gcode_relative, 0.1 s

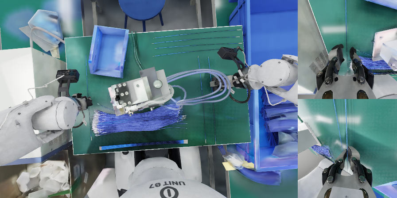R 352 -236 22, 0 50 -87, 0 -87 -50, 2. L 327 280 39, 17 -1 -99, -1 -100 1, 18. Camera 310 25 750, 0 0 -100, -8 -100 0

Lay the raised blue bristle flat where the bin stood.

T1 G91 G1 X-0.4 Y-0.1 Z-0.4 A0.0 B0.0 C0.0 S0.0
T2 G91 G1 X-0.9 Y0.5 Z-0.9 A0.1 B0.0 C0.0 S18.0
